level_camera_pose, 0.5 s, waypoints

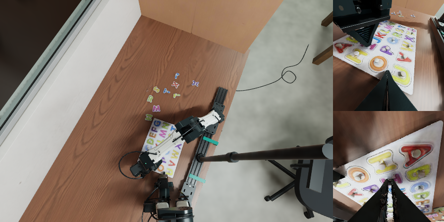R -71 1091 33, 2 100 4, -76 -1 65, 8. L -8 1097 -47, 1 47 88, 99 -13 6, 0. Camera 1115, 0 96 29, 100 0 0
R482773258502600504424499565008 L498774238501547588599487506000

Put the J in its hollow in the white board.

R481757259493600498426496568037 L499779236502558582599486507000
